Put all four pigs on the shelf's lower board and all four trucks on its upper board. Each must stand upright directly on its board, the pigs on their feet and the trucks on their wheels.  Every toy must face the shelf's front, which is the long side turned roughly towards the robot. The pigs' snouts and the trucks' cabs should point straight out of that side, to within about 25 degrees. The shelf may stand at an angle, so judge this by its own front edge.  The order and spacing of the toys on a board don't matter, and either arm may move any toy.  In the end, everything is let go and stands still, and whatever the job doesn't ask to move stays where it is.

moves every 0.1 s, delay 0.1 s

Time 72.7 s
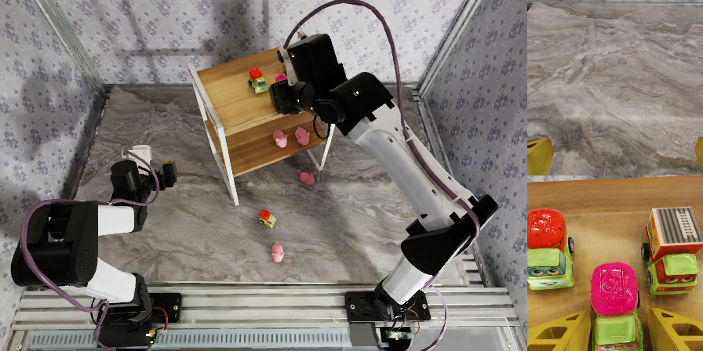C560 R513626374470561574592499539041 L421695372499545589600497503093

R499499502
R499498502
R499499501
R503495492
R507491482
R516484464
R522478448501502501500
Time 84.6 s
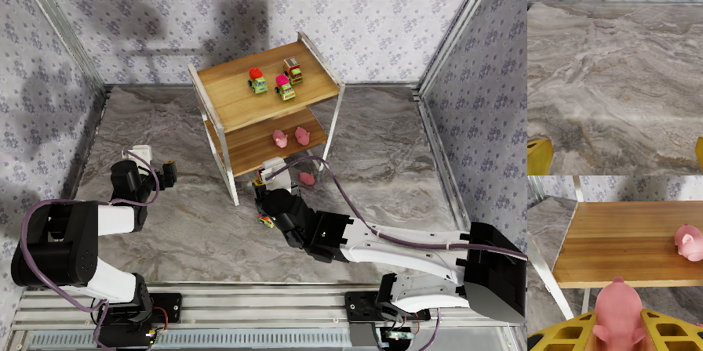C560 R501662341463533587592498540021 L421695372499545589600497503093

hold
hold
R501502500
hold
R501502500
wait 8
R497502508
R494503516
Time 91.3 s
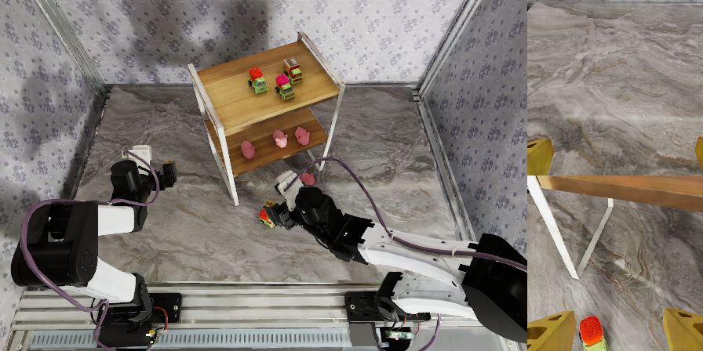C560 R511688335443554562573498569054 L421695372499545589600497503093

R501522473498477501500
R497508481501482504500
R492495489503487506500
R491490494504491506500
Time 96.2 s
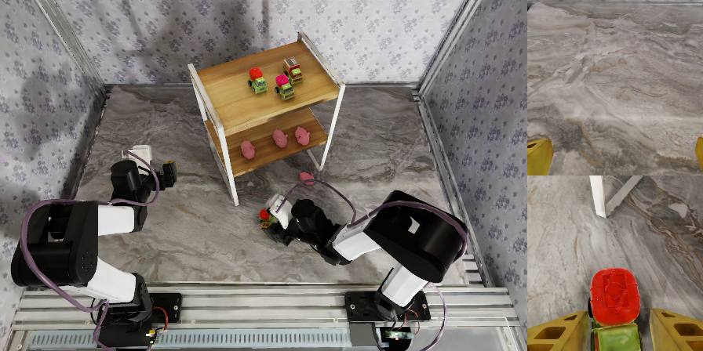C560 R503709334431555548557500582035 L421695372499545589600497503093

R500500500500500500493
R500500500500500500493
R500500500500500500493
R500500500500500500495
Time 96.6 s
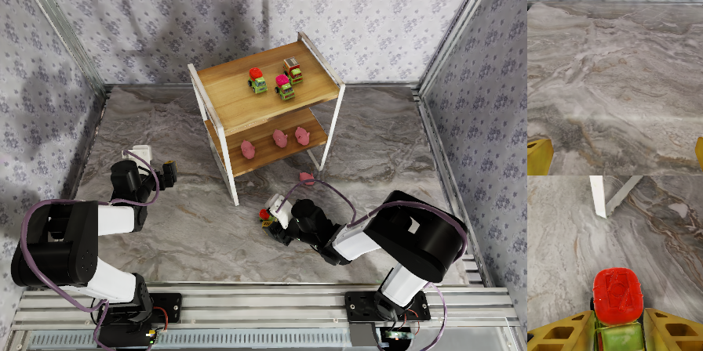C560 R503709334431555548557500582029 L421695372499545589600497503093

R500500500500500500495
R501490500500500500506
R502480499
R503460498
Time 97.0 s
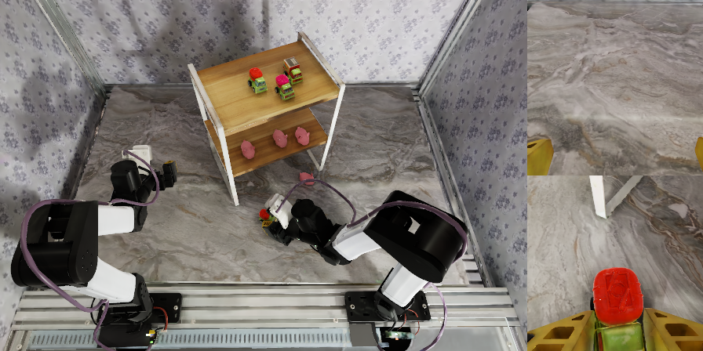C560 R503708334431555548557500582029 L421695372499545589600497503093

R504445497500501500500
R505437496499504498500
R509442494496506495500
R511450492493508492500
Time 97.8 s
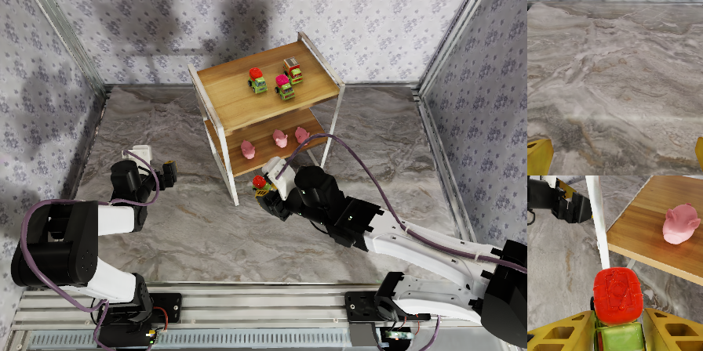C560 R499662336430546555562500578029 L421695372499545589600497503093

R516446496494509493500
R515446496495508493500
R514448498495507493500
R512452501494508492500
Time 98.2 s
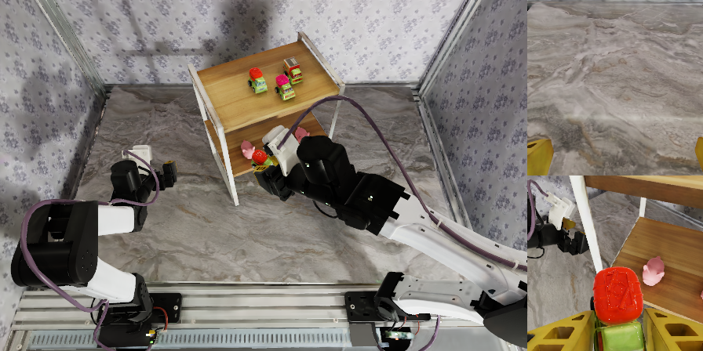C560 R500633337433544560567501574029 L421695372499545589600497503093

R510457503493508491500
R509465506492513491500
R509471508492517491500
R509488509492523491500
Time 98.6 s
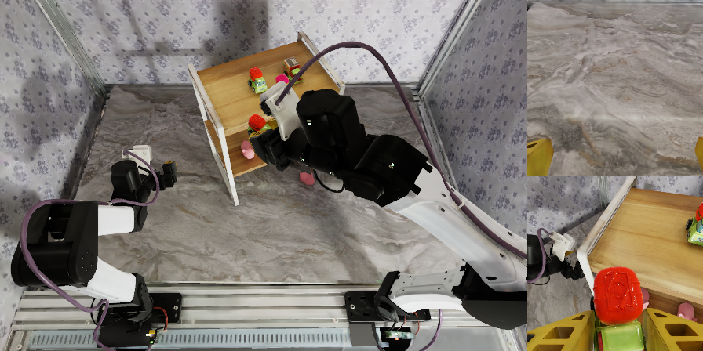C560 R498612340438544565573502568029 L421695372499545589600497503093

R511501510492527491500
R511514515492528491500
R510518521493528491500
R507518530495522493500
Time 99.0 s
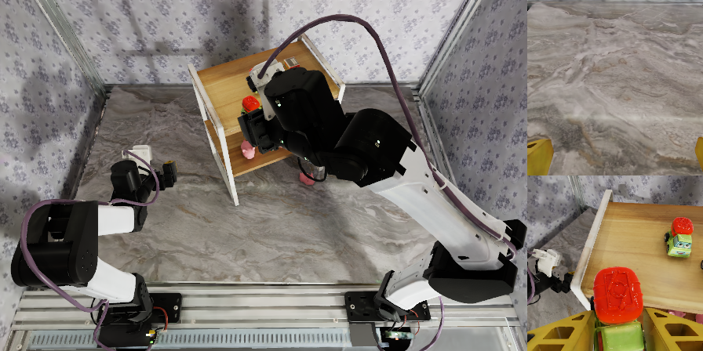C560 R496609344452549573584503554029 L421695372499545589600497503093

R502518534497515494500
R501516534498510495500
R501514535498507496500
R499512533499505496500
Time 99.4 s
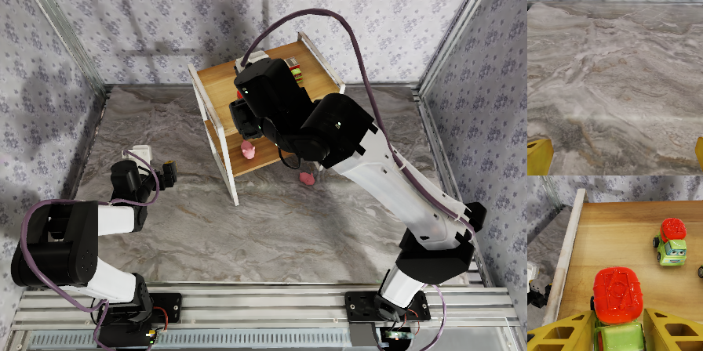C560 R493613354463553576590501543029 L421695372499545589600497503093

R498511526499503497500
R497515518499501497500
R497516513
R498513510
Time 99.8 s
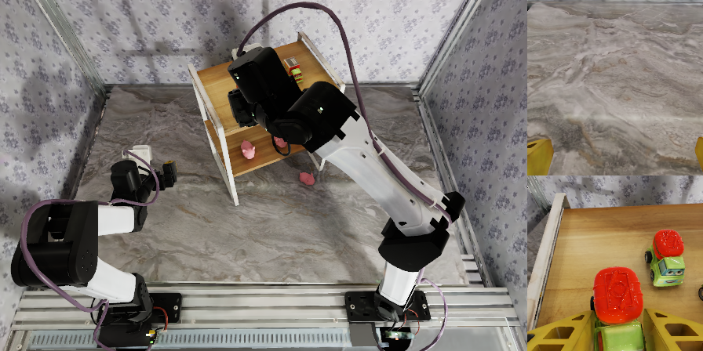C560 R492616362466554577592500540029 L421695372499545589600497503093

R499517508
R500517507
R501516505
R503509504
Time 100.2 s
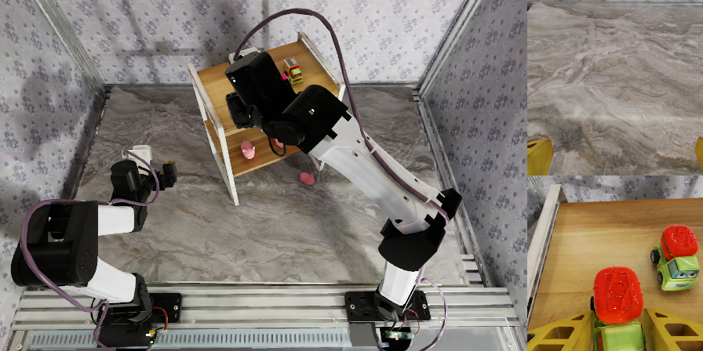C560 R490622364467555576592499540029 L421695372499545589600497503093

R504506503
R506504502
R507502501
R508497500
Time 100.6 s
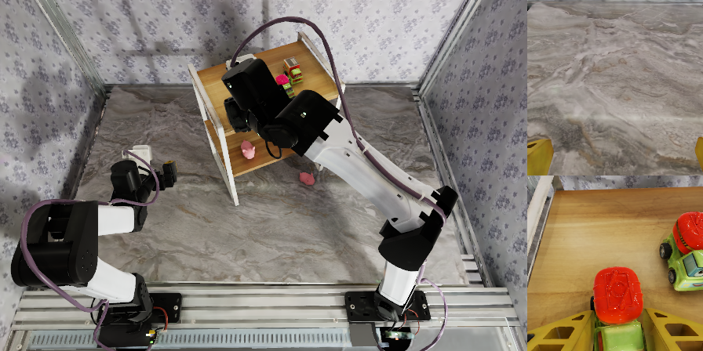C560 R489625365467556576592499540029 L421695372499545589600497503093

R510496498
R510496497
R510497497
R510497497
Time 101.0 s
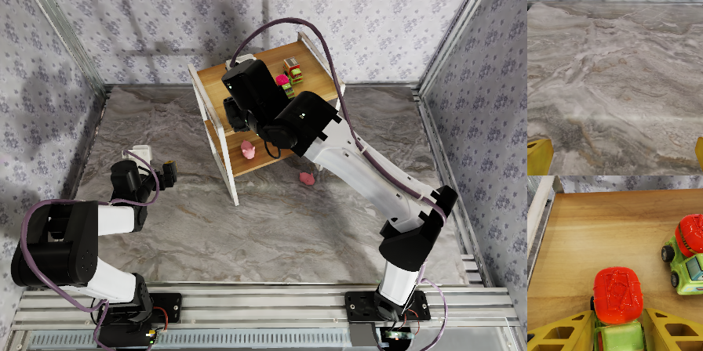C560 R489625365467555577592500540029 L421695372499545589600497503093

R509497498
R506497499
R503499499
hold
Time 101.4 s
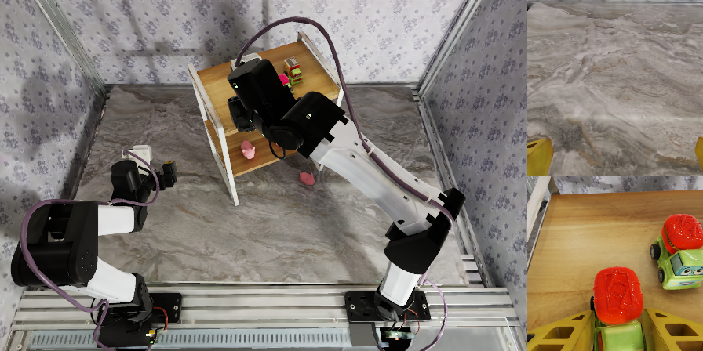C560 R491624365467554577592499540029 L421695372499545589600497503093

hold
hold
hold
hold
R500500500500500500518
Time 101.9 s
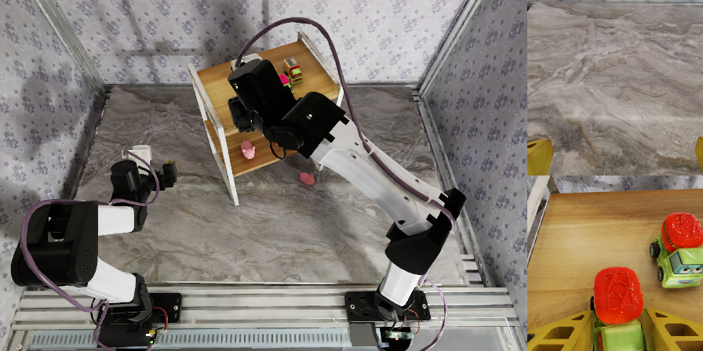C560 R491624365467555577592499540029 L421695372499545589600497503093

R500500500500500500518
R500500500500500500511
hold
hold
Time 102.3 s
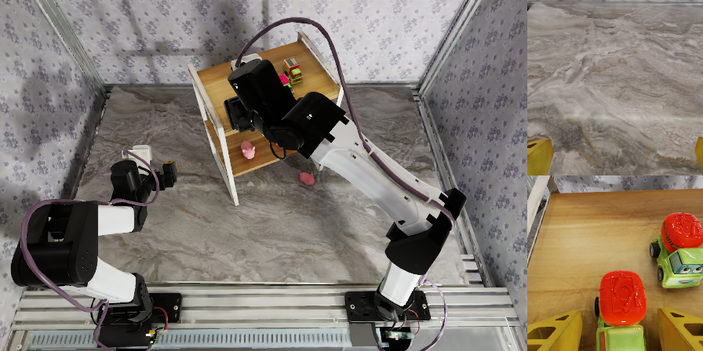C560 R491624365467555577592499540046 L421695372499545589600497503093

hold
R504496491
R508492482
R514486468
R519483458
R520487454501507499506
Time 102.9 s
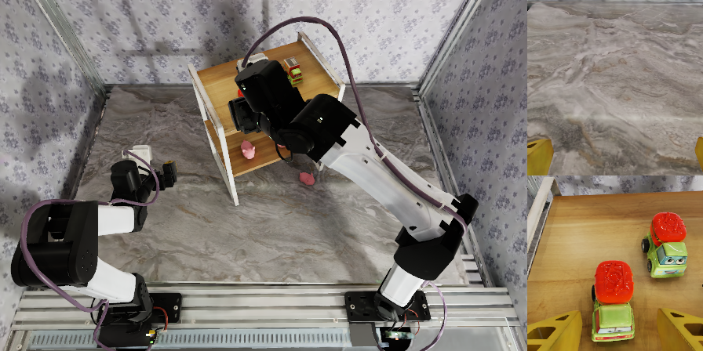C560 R494621360466553578591500540046 L421695372499545589600497503093

R521494458502513499506
R524513468503521498506
R527529477503527498500
R533551484503531497500
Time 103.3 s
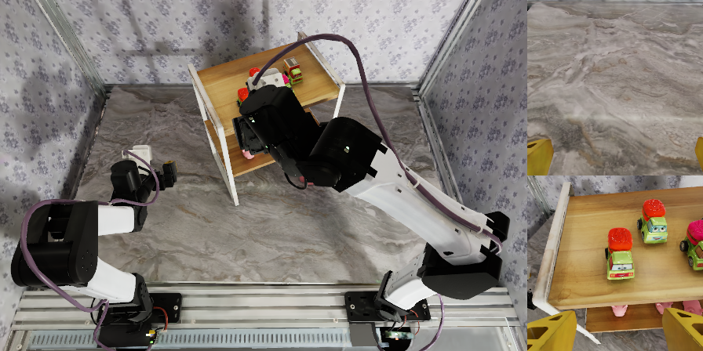C560 R499617346470549582594501534054 L421695372499545589600497503093

R537562489504533498500
R539570494505533500506
R536568498506531502506
R531567503508529504500
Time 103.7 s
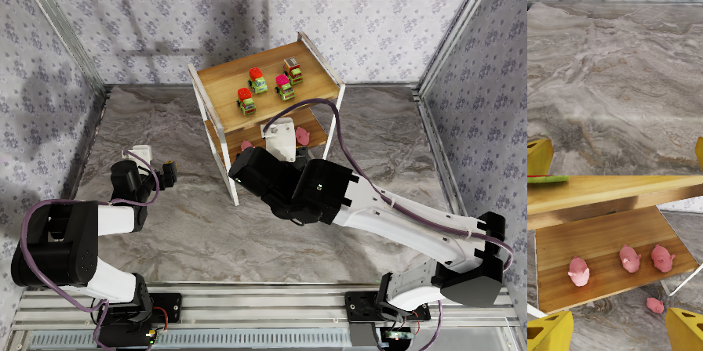C560 R510640341497552585600494507059 L421695372499545589600497503093

R527566507510527505500
R523568514511526505500
R520573520511526503500
R518575525511524501500
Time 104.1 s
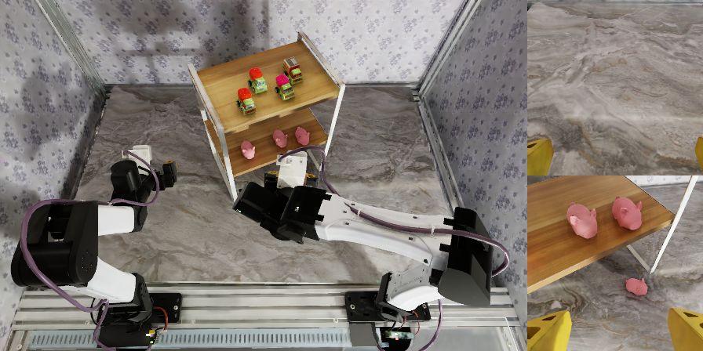C560 R519664342517549586598496483060 L421695372499545589600497503093

R519574528511523500500
R516562526512520500500
R513553524512517499500
R510539519511513498500
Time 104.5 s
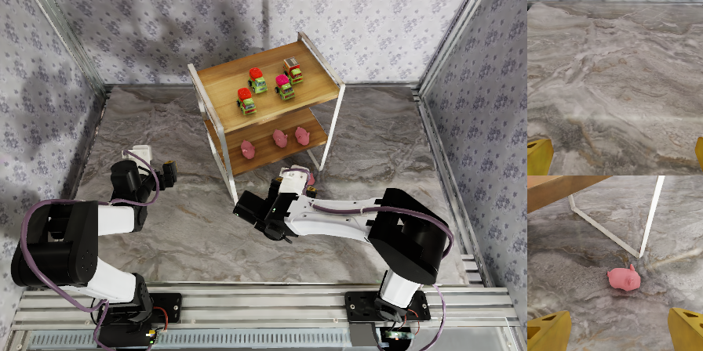C560 R524689350536545582592498461060 L421695372499545589600497503093

R510530514509511497500
R509517508507507496500
R507508505505505495500
R506502503505503494500
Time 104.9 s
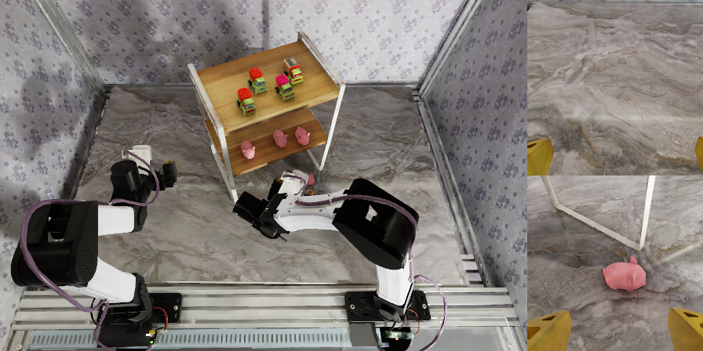C560 R525696353541542581589502454060 L421695372499545589600497503093

R506502502504502493500
R506503502503502493500
R506503501503502492500
R506503501502502493500
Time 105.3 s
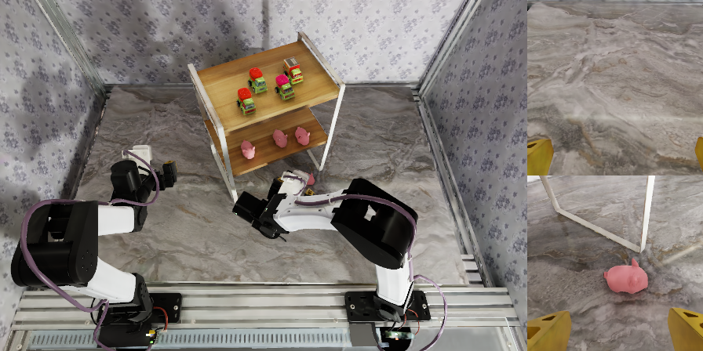C560 R525696354542540582588503453060 L421695372499545589600497503093

R504501501501501495500
R503498500500501496500
R502497500
R502499499
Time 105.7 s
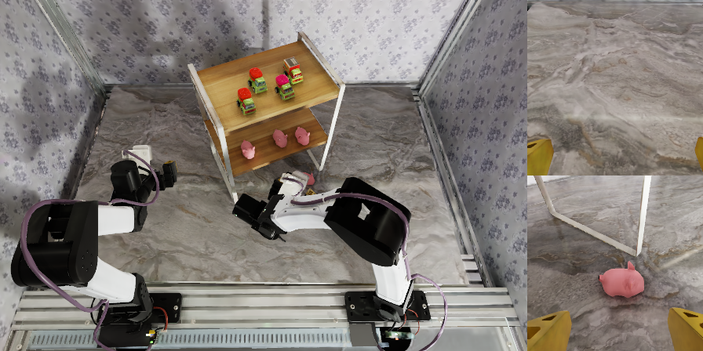C560 R526697354544537582588501452060 L421695372499545589600497503093

R502501498
R502502498
R501502499
hold
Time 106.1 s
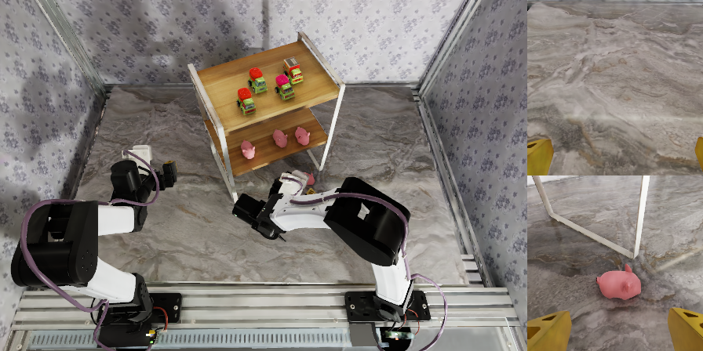C560 R527696354545536581588499452060 L421695372499545589600497503093

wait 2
R504505507
R508508515
R512512522500500501505
R513515525500499501505
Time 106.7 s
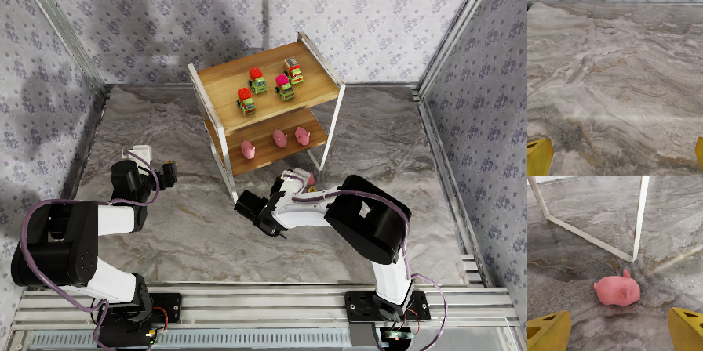C560 R529697357547536581587498450061 L421695372499545589600497503093

R507516524
R502517521500497503500
R496514514500496504500
R496515511500496504500
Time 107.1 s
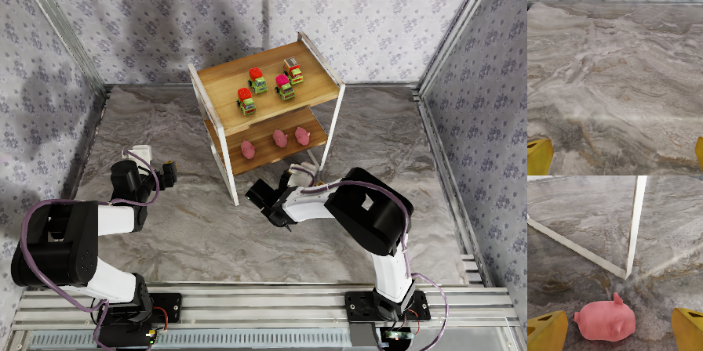C560 R535701364549535579586495449065 L421695372499545589600497503093

R496515509500497504500
R497514508500497504500
R498514507500497504500
R497512506500497504500
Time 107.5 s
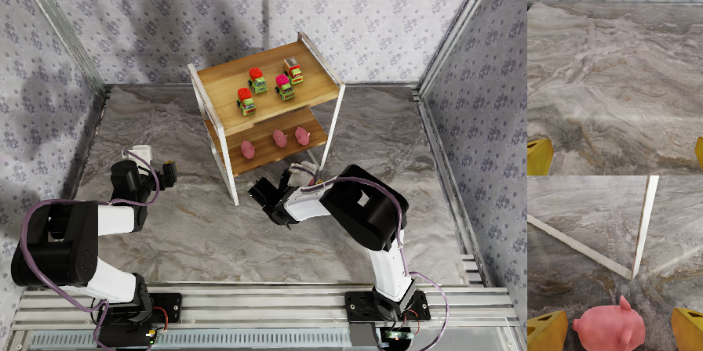C560 R535704366549535580586495449065 L421695372499545589600497503093

R497512506500497504500
R497510505500497504500
R497510504500497504500
R497510505500497504500
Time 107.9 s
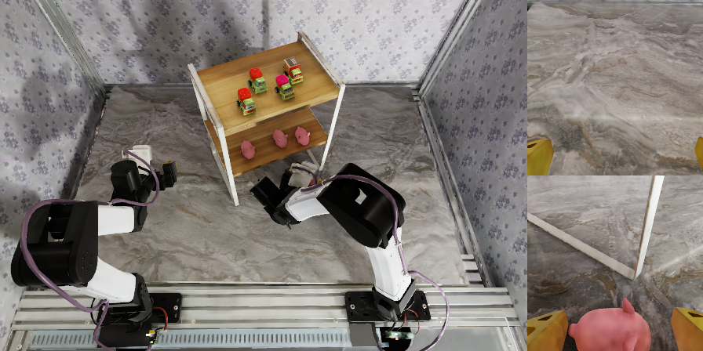C560 R535706367549535580586496449065 L421695372499545589600497503093

R498511505499498504500
R498510503499498504500
R496507502500497504500
R495505501500497504500
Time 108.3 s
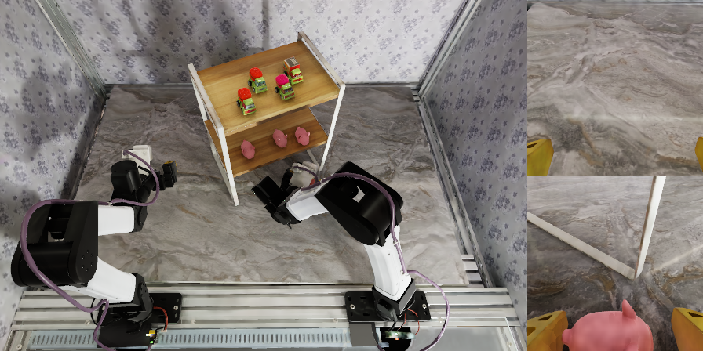C560 R536708368549535580586495449065 L421695372499545589600497503093

R495504501500497504500
R495505500500497504500
R495505500500497504500
R496503501500498504500
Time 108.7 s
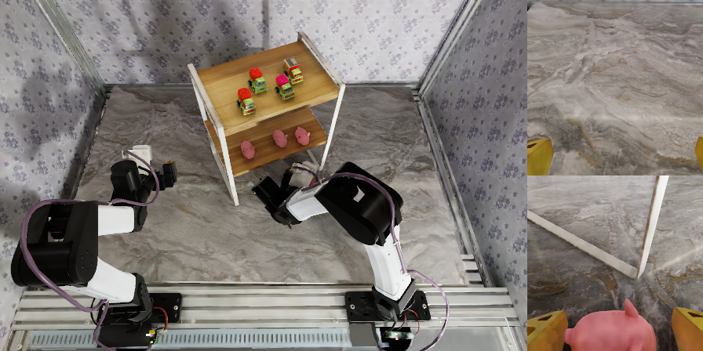C560 R536709368548536580586496450065 L421695372499545589600497503093

R496501502500499503500
R497500501
R498499501
hold
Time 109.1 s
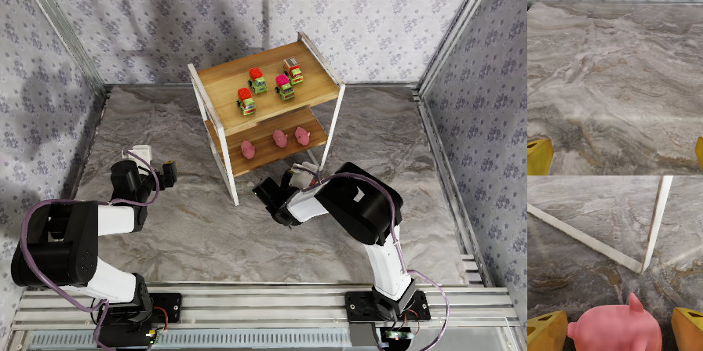C560 R535709368546537580587498451065 L421695372499545589600497503093

hold
R499499501501500500495
R499499501501500500495
R499499500501500500493
R500499500500500500493
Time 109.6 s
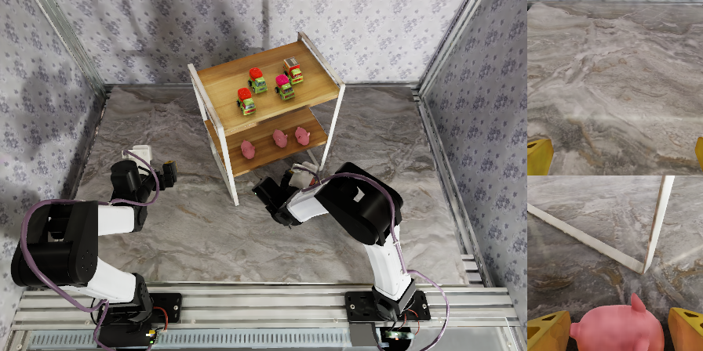C560 R535709368546537581587499451059 L421695372499545589600497503093

R500499500500500500493
R500499500500500500493
R500499500500500500493
R500499500500500500493
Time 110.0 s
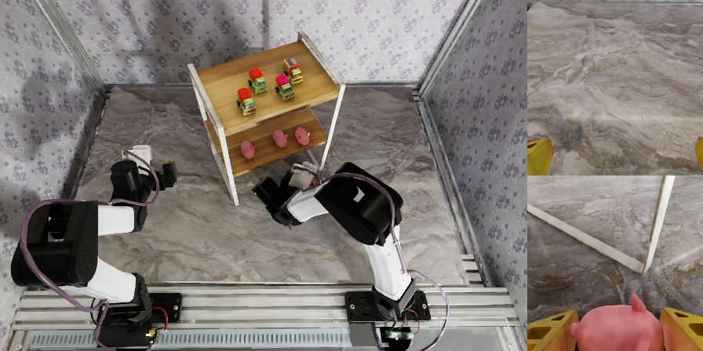C560 R535709368546537581587499451049 L421695372499545589600497503093

R500499500500500500493
R500499500500500500493
R500499500500500500494
R500499500500500500495
